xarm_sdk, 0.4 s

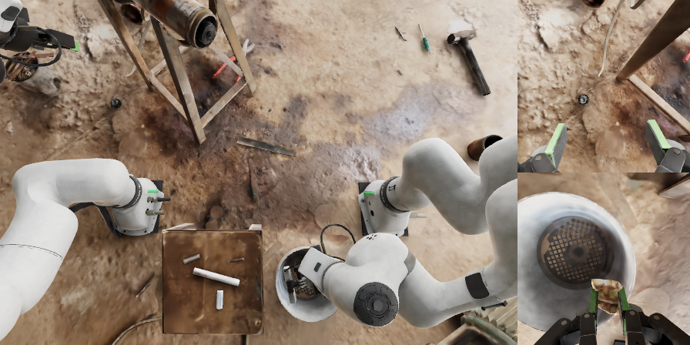R -224 -163 166, -1 8 -100, 97 25 1, 27. L 350 531 386, 46 0 -89, -2 -100 -1, 91. Camera -94 -1 917, 20 1 -98, 1 -100 -1
right.set_servo_cartesian([-223.8, -162.8, 165.8, 179.2, -4.4, 104.5])
right.set_gripper_position(250)
left.set_servo_cartesian([350.4, 531.3, 386.3, -179.1, -27.7, -1.8])
left.set_gripper_position(849)

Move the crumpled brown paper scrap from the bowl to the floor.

right.set_servo_cartesian([-146.0, -156.9, 163.4, 179.6, -3.0, 102.9])
right.set_gripper_position(4)
